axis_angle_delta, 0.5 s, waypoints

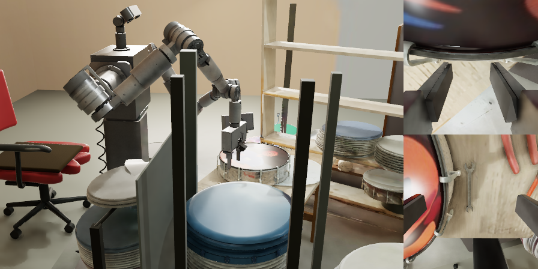R 479 -84 125, 0 0 -100, -39 -92 0, 80. L 495 243 69, 10 -22 -97, -91 -41 0, 32. Camera 525 -1774 861, -10 93 -34, 99 11 0

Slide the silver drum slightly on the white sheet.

right position: 0.0 0.0 0.0; gripper: 8.0
left position: 0.2 -0.7 -1.7; rotation: -0.95 -0.28 -0.12 1.0; gripper: 3.2
